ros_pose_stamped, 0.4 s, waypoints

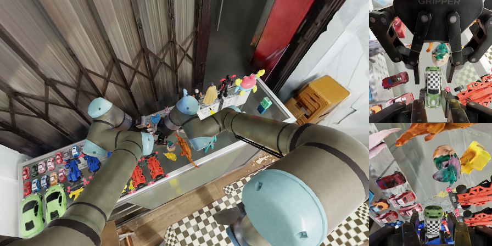R 499 -4 107, 17 47 -87, -94 35 0, 46. L 513 31 111, -14 -38 -91, -94 34 0, 25. Camera 124 18 897, 44 -20 -88, -41 -91 0
right_pose: {position: {x: 0.4992, y: -0.0044, z: 0.1072}, orientation: {x: -0.552, y: 0.793, z: 0.148, w: 0.211}}
right_gripper: {position: 0.0456}
left_pose: {position: {x: 0.5129, y: 0.0315, z: 0.1115}, orientation: {x: 0.560, y: -0.802, z: 0.119, w: 0.171}}
left_gripper: {position: 0.0255}

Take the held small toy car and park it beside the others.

right_pose: {position: {x: 0.4981, y: -0.0043, z: 0.1062}, orientation: {x: -0.555, y: 0.791, z: 0.148, w: 0.211}}
right_gripper: {position: 0.0029}
left_pose: {position: {x: 0.5127, y: 0.0313, z: 0.1115}, orientation: {x: 0.560, y: -0.802, z: 0.119, w: 0.171}}
left_gripper: {position: 0.0003}
